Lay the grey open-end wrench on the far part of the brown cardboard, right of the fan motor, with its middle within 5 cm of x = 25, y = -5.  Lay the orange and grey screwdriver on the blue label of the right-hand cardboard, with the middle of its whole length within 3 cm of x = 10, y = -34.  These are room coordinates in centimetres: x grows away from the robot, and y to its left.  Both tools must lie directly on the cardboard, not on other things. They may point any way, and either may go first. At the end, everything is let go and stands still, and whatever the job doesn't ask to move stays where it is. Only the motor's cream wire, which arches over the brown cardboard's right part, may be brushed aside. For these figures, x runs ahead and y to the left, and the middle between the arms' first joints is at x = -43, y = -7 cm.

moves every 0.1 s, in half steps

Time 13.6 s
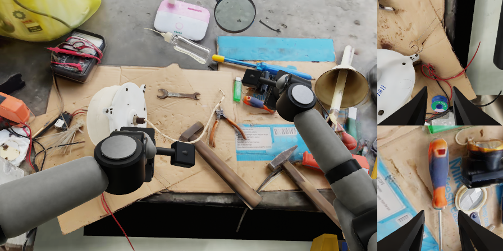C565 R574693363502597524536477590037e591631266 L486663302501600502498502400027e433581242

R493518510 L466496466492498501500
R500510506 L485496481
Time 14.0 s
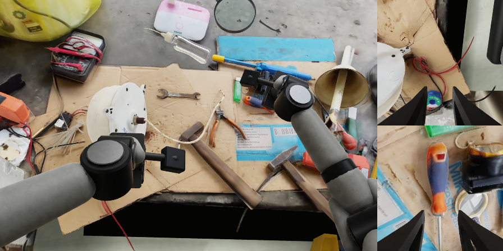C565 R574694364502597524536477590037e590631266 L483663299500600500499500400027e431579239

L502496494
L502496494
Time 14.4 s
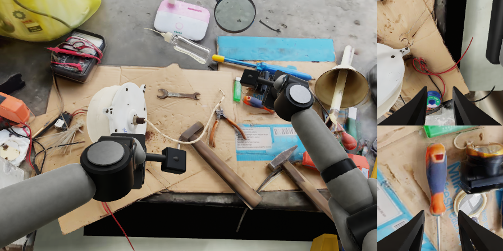C565 R574694364502597524536477590037e590631266 L483662298500600500498500400028e431579238

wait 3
R498510500
R498522500
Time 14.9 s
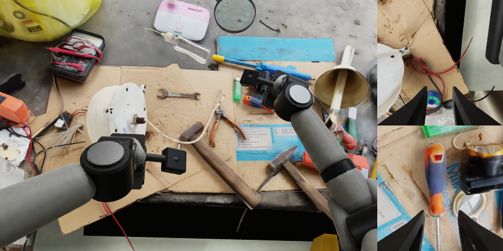C565 R574695364502597525536476590037e589632266 L483662298500600500498500400028e431579238

R496530498
R496532500
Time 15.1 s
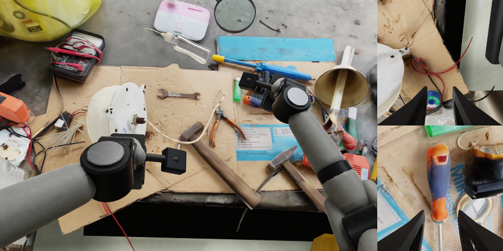C565 R574699364502597525536476590037e588633266 L483662298500600500498500400028e431579238

R496528504
R496518502
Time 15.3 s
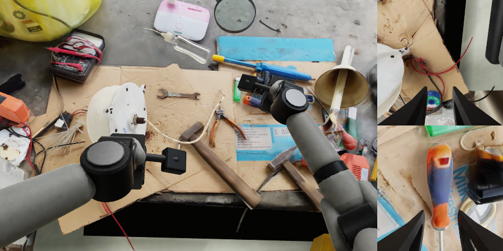C565 R574701364502597524536477590037e586633267 L483662298500600500498500400028e431579238

R496516504
R498520506
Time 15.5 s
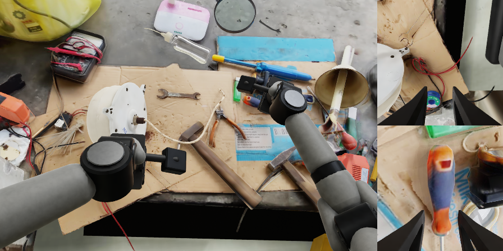C565 R574703365502597524536477590037e585634267 L483662298500600500498500400028e431579238

R500518504
R496510506
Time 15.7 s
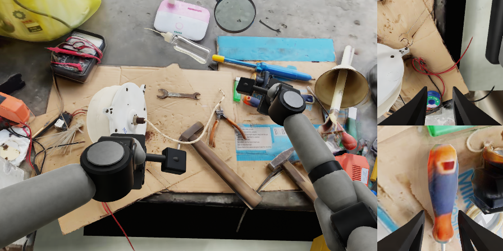C565 R573706365502597524536477590037e584634268 L483662298500600500498500400028e431579238

R498504504
R498502502
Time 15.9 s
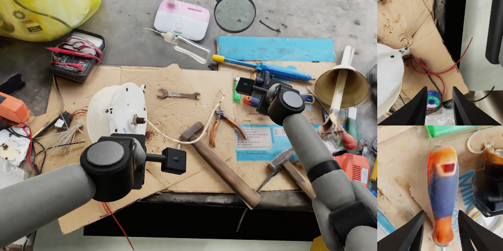C565 R573706365502597524536477590038e583634268 L483662298500600500498500400028e431579238

R500500502500500500462
R500500502500500500462
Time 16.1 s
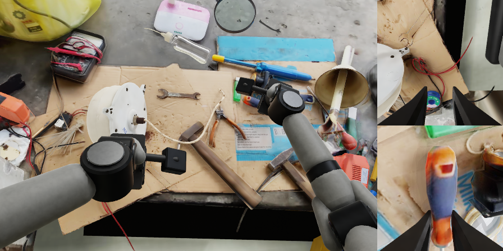C565 R573706366502597525536476590022e583634268 L483662298500600500498500400028e431579238

R498498500498500500478
R498498500498500500479
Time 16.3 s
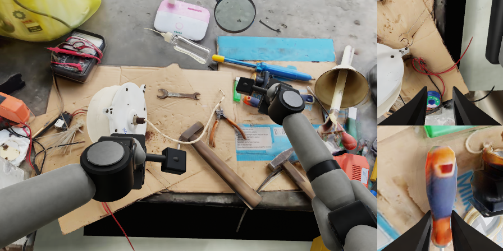C565 R574706366502597524536477590022e583634268 L483662298500600500498500400028e431579238

R498500498500500500479
R498500498500500500479
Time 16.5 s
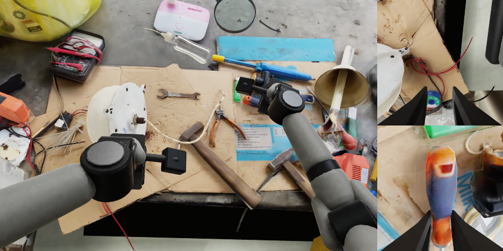C565 R573706366502597524536477590021e583633268 L483662298500600500498500400028e431579238

R500490500
R502480500
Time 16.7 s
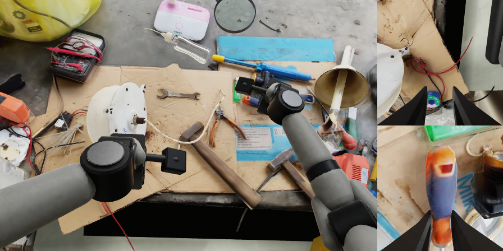C565 R573705366501597524536477590021e583634268 L483662298500600500498500400028e431579238

R502460498
R504446494
